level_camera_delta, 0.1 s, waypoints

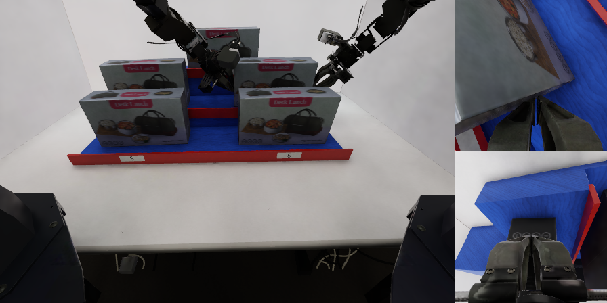R 269 211 614, -57 80 21, -22 10 -97, 0. L 9 212 626, 58 78 26, -49 58 -65, 0. Camera 317, -1 60 80, 100 1 0

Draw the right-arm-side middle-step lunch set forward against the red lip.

R474496470499488501500 L537499444500509499500
